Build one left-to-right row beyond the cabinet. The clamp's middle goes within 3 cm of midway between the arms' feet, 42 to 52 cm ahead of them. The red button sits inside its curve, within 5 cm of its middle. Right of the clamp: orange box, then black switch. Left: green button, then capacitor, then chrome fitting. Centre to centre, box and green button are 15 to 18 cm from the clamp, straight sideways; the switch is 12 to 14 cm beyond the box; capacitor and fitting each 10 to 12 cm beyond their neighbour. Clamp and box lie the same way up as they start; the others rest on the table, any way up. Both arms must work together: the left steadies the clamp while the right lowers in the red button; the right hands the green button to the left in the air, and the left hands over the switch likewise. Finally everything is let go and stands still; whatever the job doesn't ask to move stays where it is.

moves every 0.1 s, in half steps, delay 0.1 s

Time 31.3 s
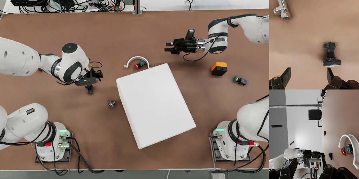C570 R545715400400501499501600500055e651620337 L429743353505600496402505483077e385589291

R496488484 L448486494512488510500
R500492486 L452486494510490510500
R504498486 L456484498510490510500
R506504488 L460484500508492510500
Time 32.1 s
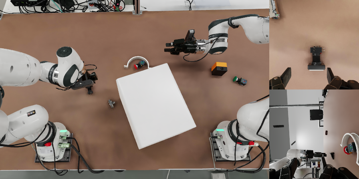C570 R544714398400499499499600500055e652620337 L422743348503600496403502474077e390588282

L472482506510496506500e514498450
L476482508510498506500e512498454
L480482510510498506500
L484482512510498506500
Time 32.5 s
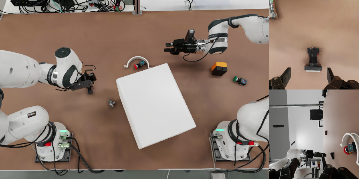C570 R544714398400500499500600500055e652619337 L421743348503600496404502473077e390588280

L484484512510498506500
L484484512510498506500
R500502498 L484484512510498506500
L488486510508498506500
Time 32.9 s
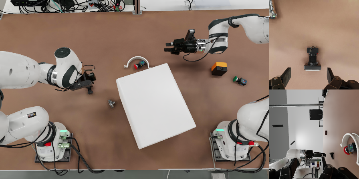C570 R544713398400500499500600500055e652619336 L420742348502600497404501473077e391588279

L492490508506498504500
L496494504
hold
L504502496
